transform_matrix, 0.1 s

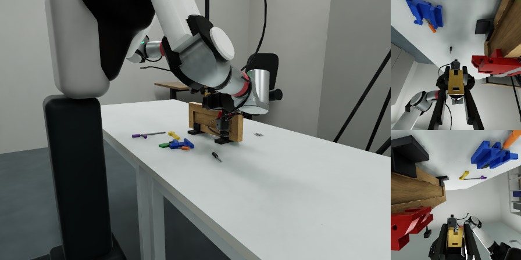R 281 -41 159, -5 90 -43, -99 0 10, 27. L 288 -22 206, -12 -57 -81, 99 0 -14, 27. Camera -296 -916 328, 49 83 -25, 86 -51 0
right matrix: -0.091 -0.995 -0.046 0.281 -0.430 -0.003 0.903 -0.041 -0.898 0.102 -0.427 0.159; gripper: 0.027
left matrix: -0.078 0.990 -0.115 0.288 0.818 -0.003 -0.575 -0.022 -0.569 -0.139 -0.810 0.206; gripper: 0.027

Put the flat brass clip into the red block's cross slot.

right gripper: 0.040
left gripper: 0.017
